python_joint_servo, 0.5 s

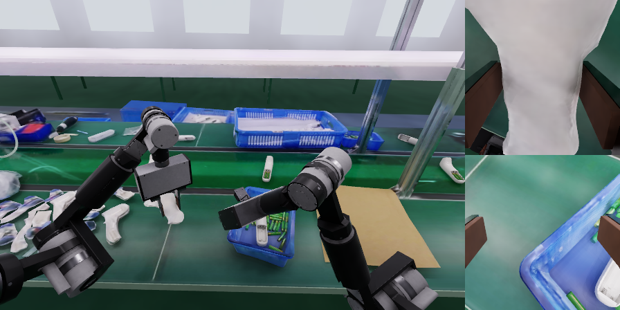R joints 152 -105 -118 -97 19 112 17, 559 -9 151, 56 37 -74, 53 -85 -3, 66. L joints -144 -103 132 -85 -35 129 -94, 615 183 109, 0 0 -100, 56 -83 0, 43. Torso joints 496. Base. Camera 129 -2 601, 85 0 -52, 1 -100 2
right.servo_j([2.647, -1.838, -2.065, -1.684, 0.336, 1.960, 0.301])
right.gripper.move(0.066)
left.servo_j([-2.515, -1.803, 2.309, -1.484, -0.611, 2.259, -1.647])
left.gripper.move(0.043)
torso.move(0.496)
base.move(0.000, 0.000, 0.000)

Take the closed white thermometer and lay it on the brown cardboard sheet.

right.servo_j([2.607, -1.819, -2.082, -1.679, 0.515, 1.769, 0.100])
right.gripper.move(0.072)
left.servo_j([-2.533, -1.926, 2.351, -1.393, -0.582, 2.233, -2.000])
left.gripper.move(0.029)
